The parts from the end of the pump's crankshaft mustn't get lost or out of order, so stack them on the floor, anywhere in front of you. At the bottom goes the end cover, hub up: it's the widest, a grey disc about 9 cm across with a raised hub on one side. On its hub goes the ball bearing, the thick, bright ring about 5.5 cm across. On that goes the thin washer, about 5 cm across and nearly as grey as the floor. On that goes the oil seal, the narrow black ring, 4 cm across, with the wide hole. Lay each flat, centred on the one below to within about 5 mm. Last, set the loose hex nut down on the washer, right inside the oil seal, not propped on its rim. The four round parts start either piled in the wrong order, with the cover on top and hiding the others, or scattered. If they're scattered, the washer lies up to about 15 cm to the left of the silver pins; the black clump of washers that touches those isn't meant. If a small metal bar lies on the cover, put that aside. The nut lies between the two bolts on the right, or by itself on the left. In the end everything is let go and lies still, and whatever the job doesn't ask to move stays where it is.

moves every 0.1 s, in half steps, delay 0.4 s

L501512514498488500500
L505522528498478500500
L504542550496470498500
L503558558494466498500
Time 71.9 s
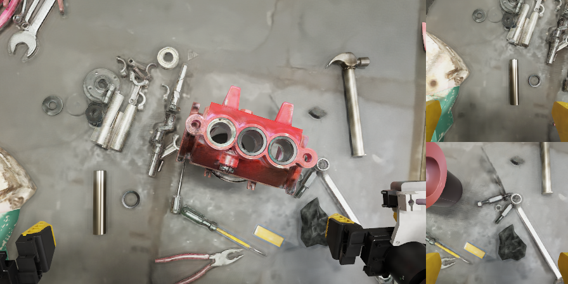C583 R569632233494590543600502509094 L435629229502587549600498501094

L499560556492466498500
L502558554492466498500
L501556558496468500500
L503560562496468500500
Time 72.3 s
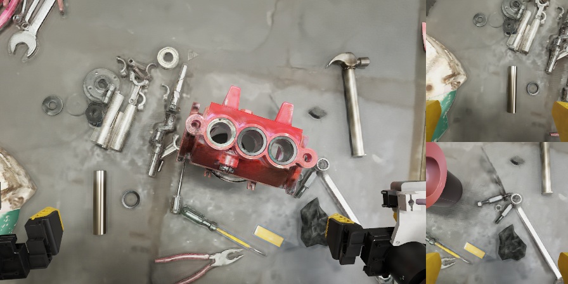C583 R569632233494590543600502509094 L437631235499587550600497507094

L500550544494474500500
L500550544496474500494
L500550552498474500494
L505560562496472500500
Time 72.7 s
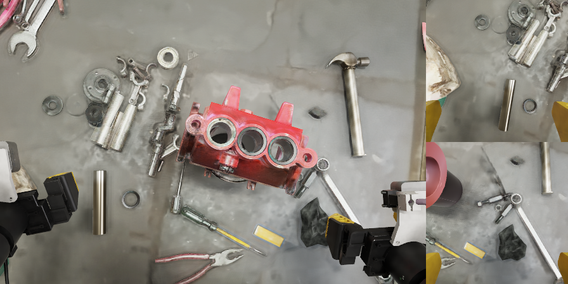C583 R569632233494590543600502509094 L438640246493588548598497520094

L502552546496476500500
L502542552500476502494
L501532560504474502494
L505540572502474502500
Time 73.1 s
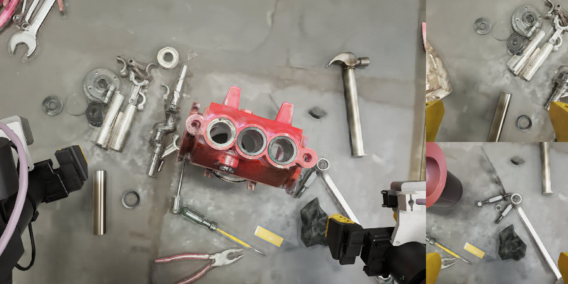C583 R569632233494590543600502509094 L440648255489589545595496531089

L503530558502478502500
L503528558504476502493
L503526566508474502494
L505536576506472502500
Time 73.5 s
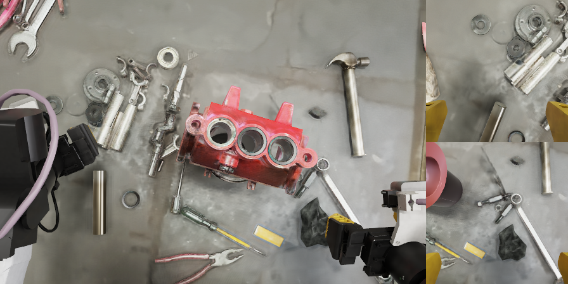C583 R569632233494590543600502509094 L441658264485591540591497540084

L503532558504478502500
L503532558504478502494
L505530564506476502494
L507538574504474502500
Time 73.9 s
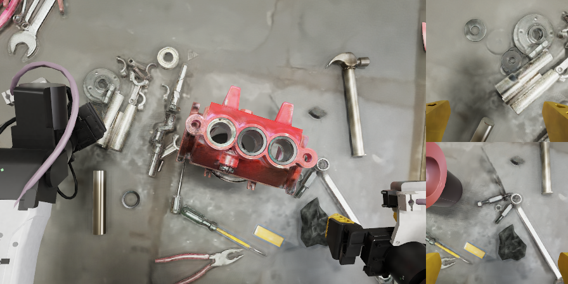C583 R569632233494590543600502509094 L442665273481591537587498549078

L506536552502478502500
L506538554502476502493
L505534560502474502493
L505538570504472504500
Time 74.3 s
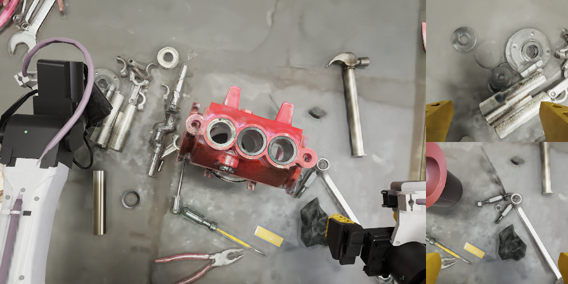C583 R569632233494590543600502509094 L444672283478591534582498558073

L504532546504480504500
L502530536504478504500
L501520532504478502500
L500522538506478504500
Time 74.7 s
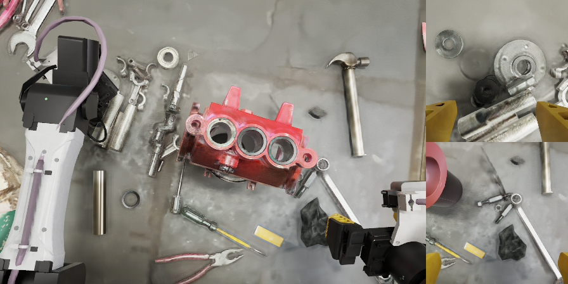C583 R569632233494590543600502509094 L445679293475592530575499566066

L501530530504480504500
L501526522504484504500
L501520516506490504500
L499512512504492504500
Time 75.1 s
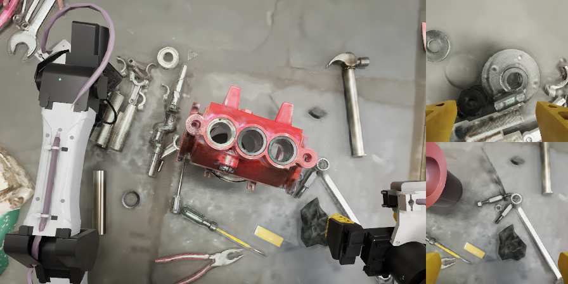C583 R569632233494590543600502509094 L446684298473593526569500573066

L498514508504494504500
L500520508502496504500
L500524506
L500524508
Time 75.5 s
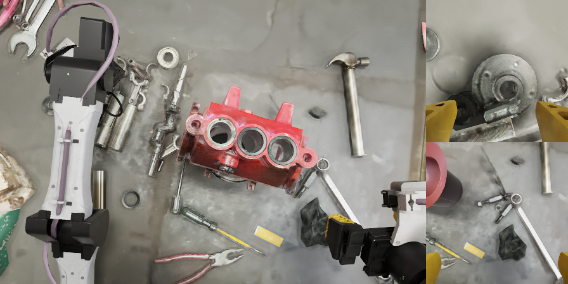C583 R569632233494590543600502509094 L446688301471592525564499577066

L500518508
L498516504
L498514496
hold
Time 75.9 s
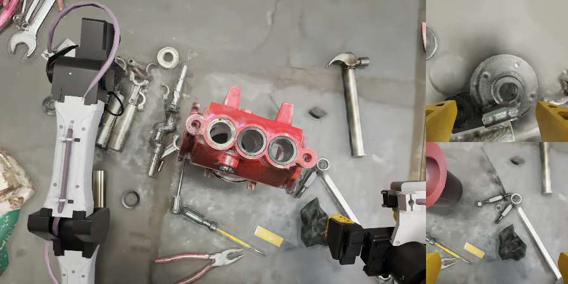C583 R569632233494590543600502509094 L446690302471592525563499577066

L498472500506498504500
L500450510512498503500
L500454510512498503500
L500472506508498502500
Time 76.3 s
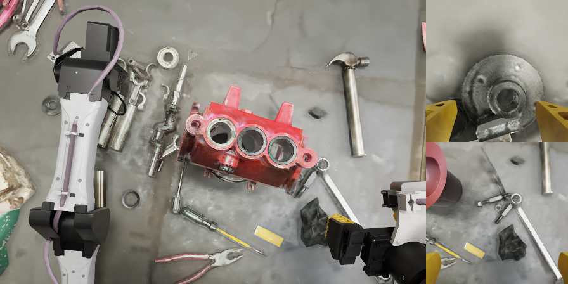C583 R569632233494590543600502509094 L446697301471593522563502577066

L500490502
L500506498
L500516496
L500516496
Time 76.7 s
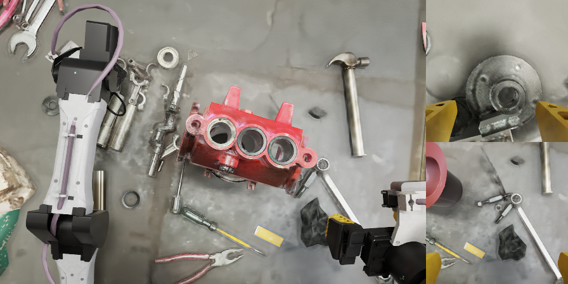C583 R569632233494590543600502509094 L446693302470592525563500578066

L500514496
L506524506496500500492
L509530516496500500492
L509544518
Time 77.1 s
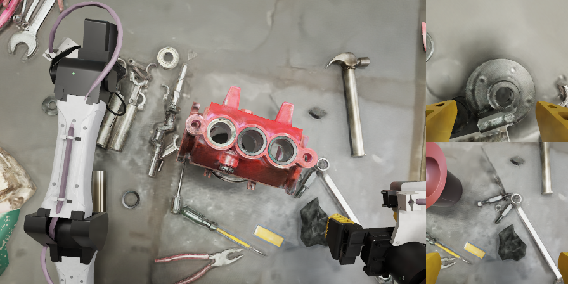C583 R569632233494590543600502509094 L446690303469591527562498578066

L506560508492500500500
L502552502492500500500
L500542502
L502538504
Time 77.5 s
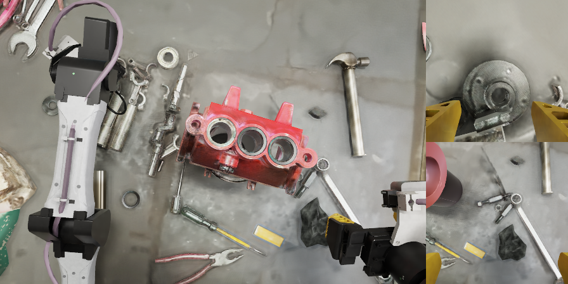C583 R569632233494590543600502509094 L447690304469591528563497578059

L500540504
L500546504
L502546504
L500546502
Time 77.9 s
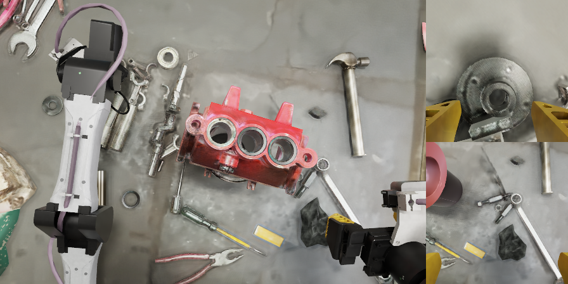C583 R569632233494590543600502509094 L447694304469591526563499578059

L500550498
L498544490492500500500
L500504494
hold
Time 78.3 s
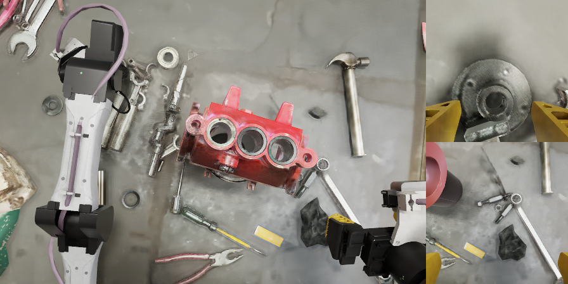C583 R569632233494590543600502509094 L447696305469591528562498578059

hold
hold
hold
hold
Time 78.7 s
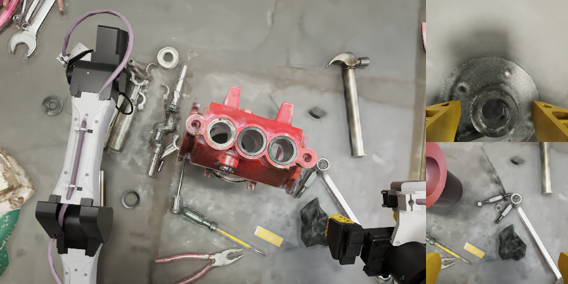C583 R569632233494590543600502509094 L447702305468591525562500578059

L500500498500500498463
L500498498500500498463
L502498502502500498483
L502500502500500498485
L502500502500500498485
L504498504502500498485
L502500504
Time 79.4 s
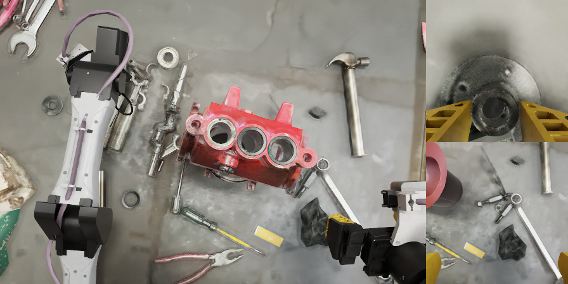C583 R569632233494590543600502509094 L447702304468591525562501578038

hold
hold
hold
L494500504
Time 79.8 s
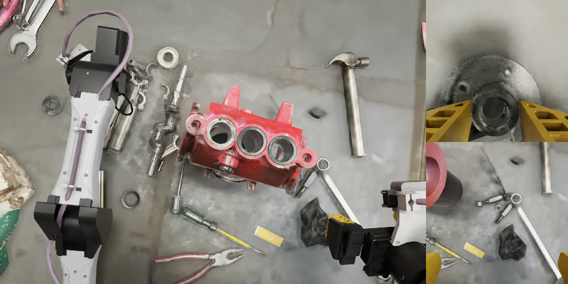C583 R569632233494590543600502509094 L447702304469592525562500578037

L486498505
L484498505
L480496507
L474496509
L467496511
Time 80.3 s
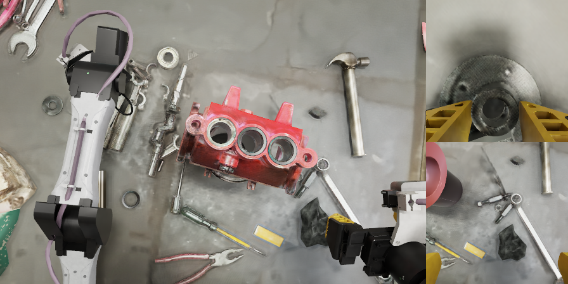C583 R569632233494590543600502509094 L447702304469592525562500578037

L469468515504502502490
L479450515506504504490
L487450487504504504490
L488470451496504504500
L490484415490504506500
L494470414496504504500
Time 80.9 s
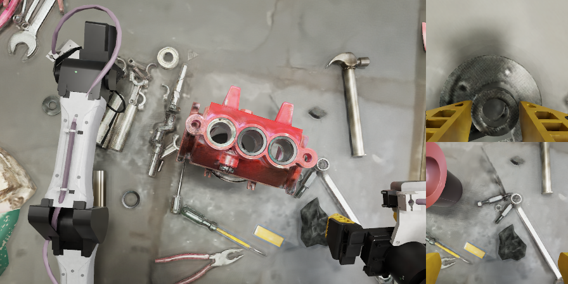C583 R569632233494590543600502509094 L444696306470591528561496579031

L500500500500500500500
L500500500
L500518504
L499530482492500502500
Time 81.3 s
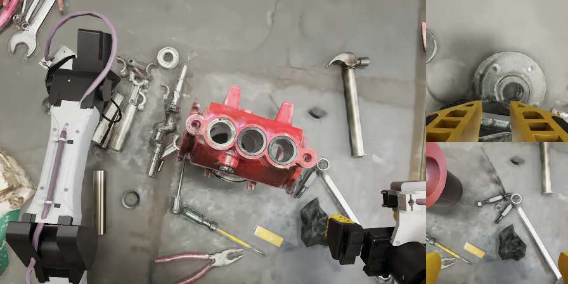C583 R569632233494590543600502509094 L443693299470591529562495579022

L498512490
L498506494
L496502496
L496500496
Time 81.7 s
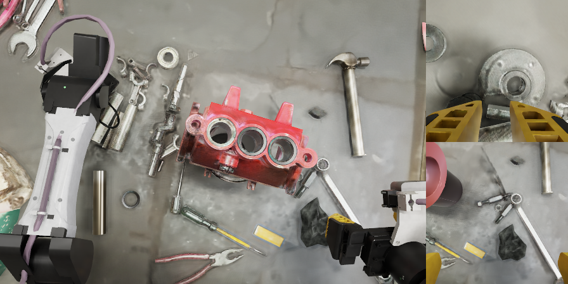C583 R569632233494590543600502509094 L443690298471591530562494578022

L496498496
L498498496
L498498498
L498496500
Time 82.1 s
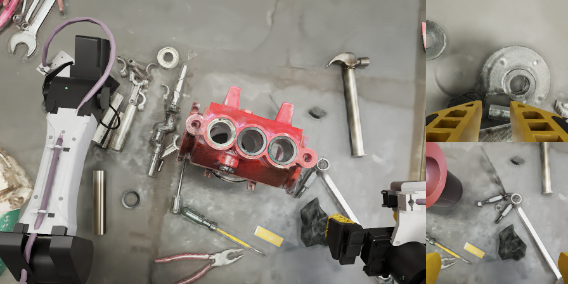C583 R569632233494590543600502509094 L443692298471591529562494579022

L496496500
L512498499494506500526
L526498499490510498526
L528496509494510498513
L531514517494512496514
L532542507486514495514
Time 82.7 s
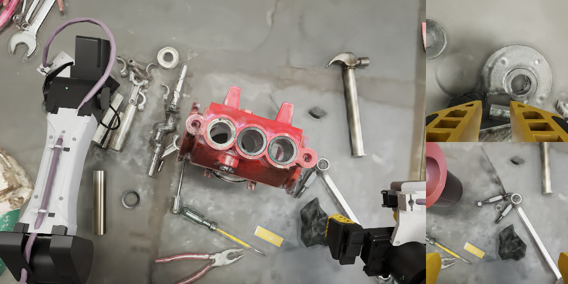C583 R569632233494590543600502509094 L443692297471591528562496579029

L528558505484514495507
L524562505484514495500
L520558505486512495500
L518554507488512495500
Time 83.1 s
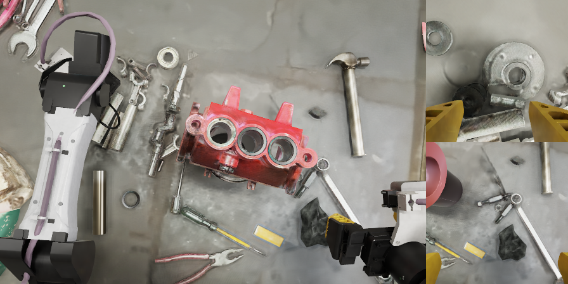C583 R569632233494590543600502509094 L445686297471592528563496578058

L516556505488512495500
L516554503488510495500
L514550503490510498500
L512544505492508498500
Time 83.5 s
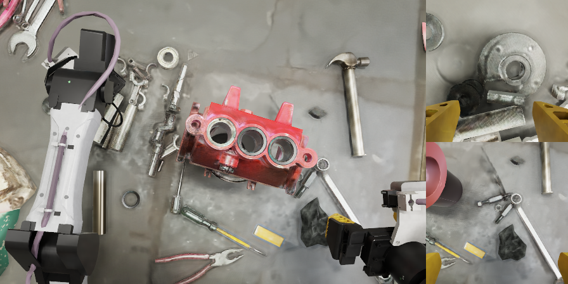C583 R569632233494590543600502509094 L447690297473593525565499576061

L512542505492508498500
L512542505492506498500
L512542505492506498500
L510538500492506498500
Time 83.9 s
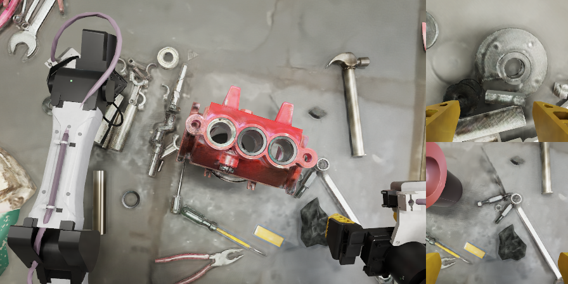C583 R569632233494590543600502509094 L448691296475594523567499574061

L508522498494504498500
L504506500
L502496502
hold
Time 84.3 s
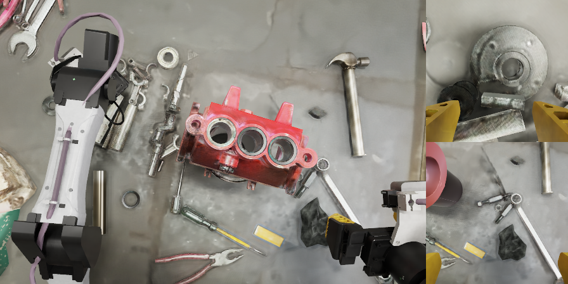C583 R569632233494590543600502509094 L448695297476594522568501573061

hold
hold
hold
L502508502502502500500
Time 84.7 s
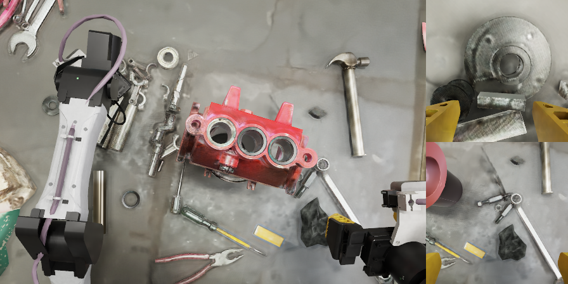C583 R569632233494590543600502509094 L449697297477595521569501572061

L504510508504504500500
L504514504
L502512496
L500510492
L498510492
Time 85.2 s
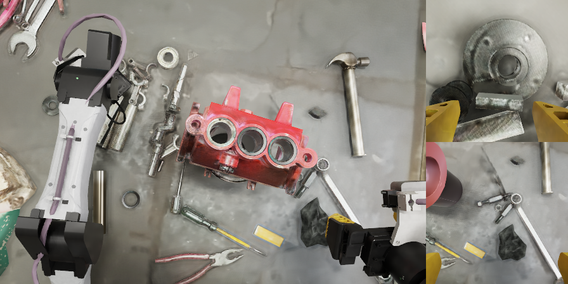C583 R569632233494590543600502509094 L449696298477595522569500572061

L498510492
L498510492
L498504494
hold
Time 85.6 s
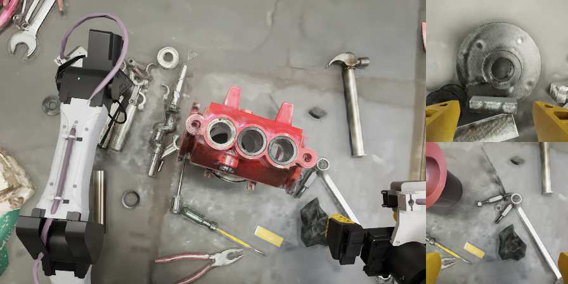C583 R569632233494590543600502509094 L450697299477594524570499571061

L500492502
L500490502
L500490502
L500490502
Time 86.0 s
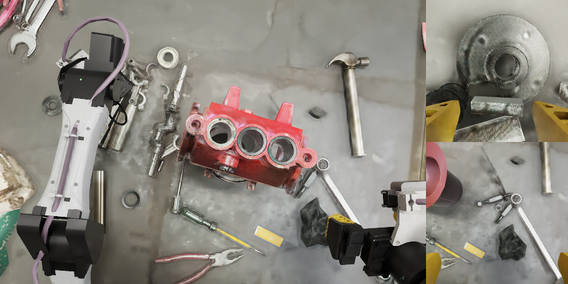C583 R569632233494590543600502509094 L450699298477595522570501571061

L500490502
L500490502
L500490502
L500492502
L500498502
L500504502
hold
L500504498
L500504500
L500504500
L500504500
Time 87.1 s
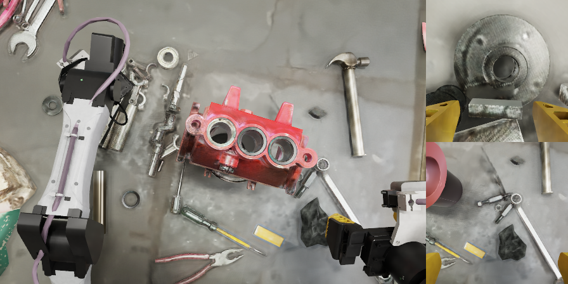C583 R569632233494590543600502509094 L450700298477595522571500571061

hold
hold
L500494500
L500494500
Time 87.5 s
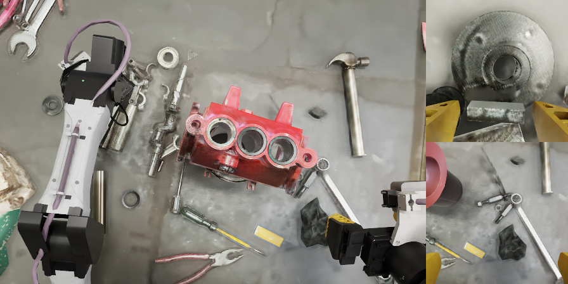C583 R569632233494590543600502509094 L450702298477595522571500571061

L500494500
L500494500
L500494502
hold
hold
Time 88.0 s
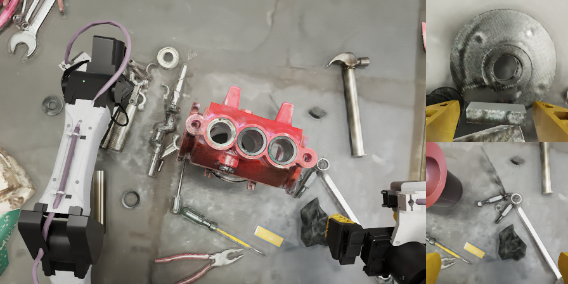C583 R569632233494590543600502509094 L450702298477595522571501571061

hold
L500500500500500500475
L500500500500500500474
L500500500500500500487
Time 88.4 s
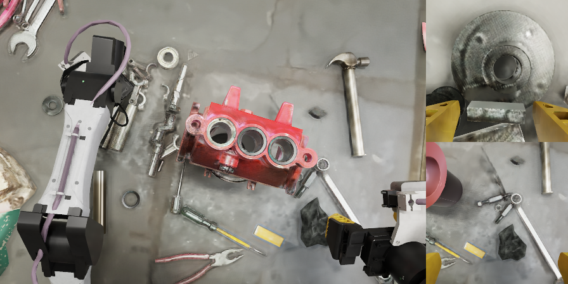C583 R569632233494590543600502509094 L450702298477595522571500571061

L500500500500500500491
L500500500500500500491
L500500500500500500491
hold
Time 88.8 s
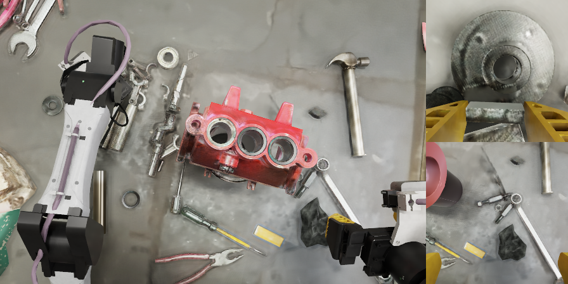C583 R569632233494590543600502509094 L450702298477595523571500571045

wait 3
L500472508504500498490
L497446516508500498490
L476442499508500498490
L453452478508500500490
L455474468
L438494455
L434508449
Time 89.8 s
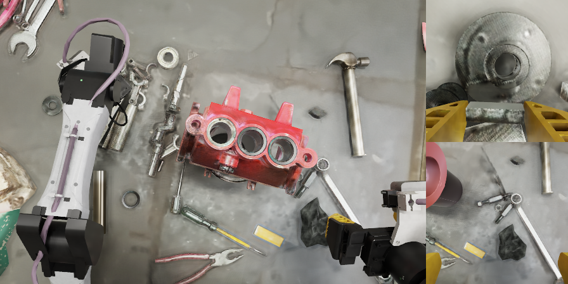C583 R569632233494590543600502509094 L450698298478595523571499571045

L429514437492502500490
L427506437494502500490
L427502439
L435502443
